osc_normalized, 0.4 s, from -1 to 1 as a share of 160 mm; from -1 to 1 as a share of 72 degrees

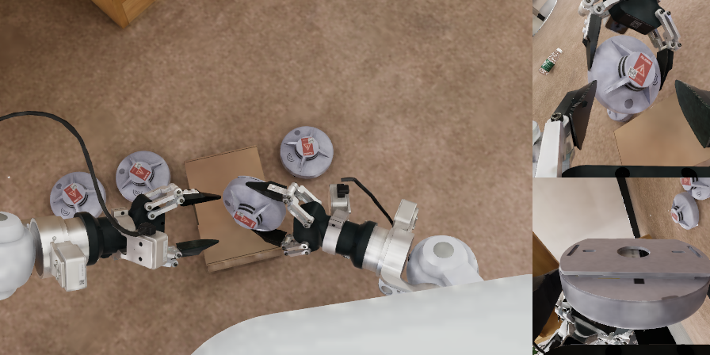R 366 23 215, 50 85 -17, -40 5 -92, 97. L 341 74 257, 13 -87 -48, -77 22 -60, 67. Camera 102 37 1192, 30 -5 -95, -16 -99 0

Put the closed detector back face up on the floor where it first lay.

[0.003, -0.004, 0.004, 0.149, 0.262, -0.055, -0.15, 0.007, -0.042, -0.020, -0.031, -0.090, -0.050, -0.34]
